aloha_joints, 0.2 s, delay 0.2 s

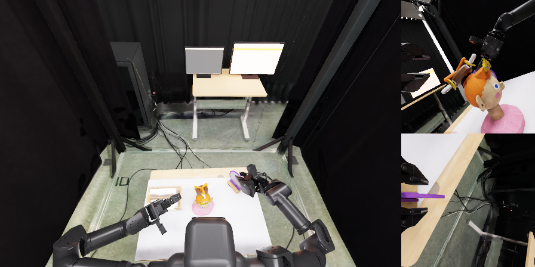R joints -23 -63 32 -105 -61 36 9, 550 -269 148, 67 46 -58, 57 -82 0, 34. L joints 89 98 45 -128 -58 12 30, 381 133 221, 51 -86 0, 44 25 -86, 22. Camera -42 38 1211, 68 -4 -73, -3 -100 2
[1.559, 1.708, 0.787, -2.242, -1.016, 0.211, 0.525, 0.21, -0.405, -1.102, 0.555, -1.830, -1.071, 0.624, 0.150, 0.33]

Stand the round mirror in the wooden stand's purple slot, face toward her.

[1.559, 1.708, 0.787, -2.242, -1.016, 0.211, 0.525, 0.21, -0.378, -1.261, 0.465, -1.951, -1.236, 0.658, 0.121, 0.34]
